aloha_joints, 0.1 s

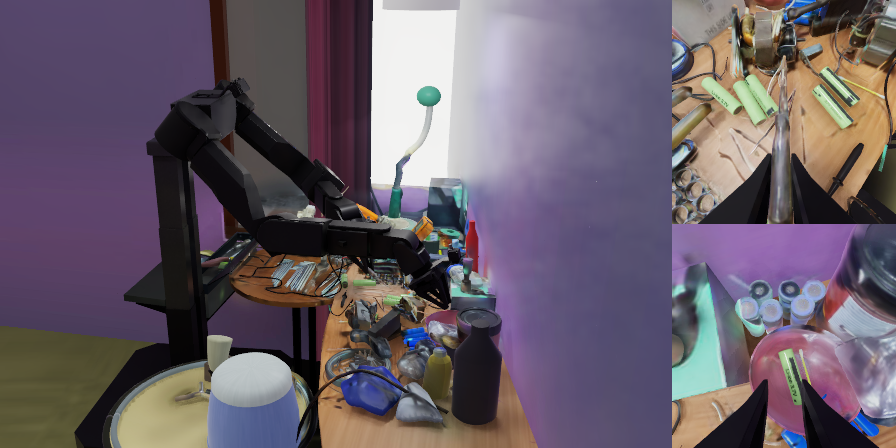R joints -49 17 4 -41 -14 -6 52, 678 -389 93, 60 -17 -78, -27 -96 0, 25. L joints 50 2 -76 70 48 16 -45, 482 -187 83, 42 -54 -73, -79 -61 0, 15. Camera 570 -1825 810, -10 93 -34, 99 11 0
[0.870, 0.031, -1.332, 1.230, 0.837, 0.273, -0.793, 0.15, -0.857, 0.288, 0.070, -0.720, -0.238, -0.104, 0.911, 0.25]

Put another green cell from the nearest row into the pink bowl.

[0.882, -0.036, -1.311, 1.353, 0.842, 0.306, -0.856, 0.00, -0.805, 0.305, 0.064, -0.850, -0.233, -0.138, 0.988, 0.25]
